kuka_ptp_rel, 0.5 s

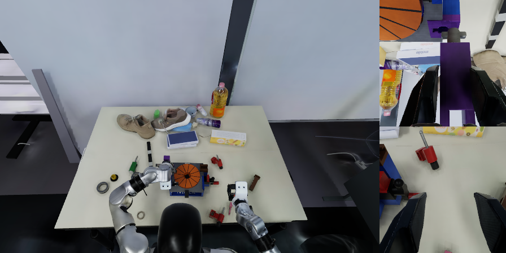R joints -2 -71 -10 -34 90 35 -31, 316 -224 129, 89 9 -45, 10 -100 0, 47. L joints -85 49 -53 3 49 -34 -75, 386 98 148, 65 3 -76, -7 100 -2, 28. Camera -84 -17 987, 66 2 -75, 7 -100 3

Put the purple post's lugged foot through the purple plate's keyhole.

R: GRIP(48.3)
L: PTP_REL {A1 -2.51, A2 -2.67, A3 -5.20, A4 2.18, A5 2.25, A6 3.03, A7 1.99}
L: GRIP(0.0)
